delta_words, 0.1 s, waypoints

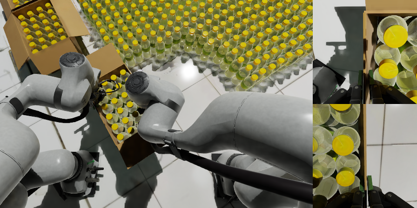R -44 757 209, 7 100 6, 83 -9 55, 9. L -325 757 221, -18 97 -14, 80 23 56, 14. Camera 929, -4 96 28, 100 4 0

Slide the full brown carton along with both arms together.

R left 33 up 10 away 12 tipaway 2 tipleft 3 close 9 L left 35 down 6 near 2 tipnear 2 cw 1 tipleft 2 close 14
